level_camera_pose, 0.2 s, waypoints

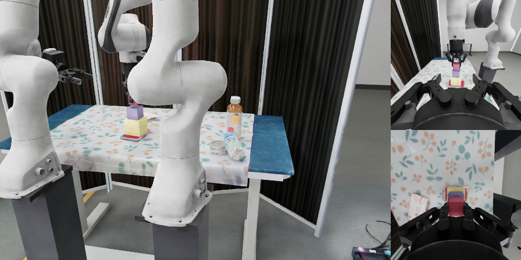R -260 347 1244, 0 100 -1, -32 -1 -95, 32. L -468 273 1285, 95 23 -19, -19 0 -98, 85. Camera 519, 0 37 93, 100 0 0
R435587561500600499468499405032 L383568571595523481481500402085

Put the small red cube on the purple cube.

R434590561500600499468499405000 L383568571595524481481500402085
